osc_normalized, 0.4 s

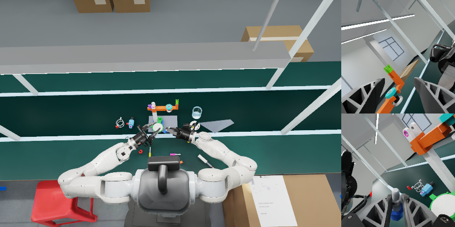R 410 -10 213, 37 93 1, 71 -27 -65, 13. L 392 57 304, 56 -82 13, -59 -50 -64, 42. Camera -152 -30 1395, 50 0 -86, -2 -100 -1

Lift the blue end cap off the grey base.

[0.057, 0.038, 0.385, 0.592, 0.170, 0.213, 1.00, 0.001, 0.001, -0.006, 0.003, 0.001, 0.000, -0.01]
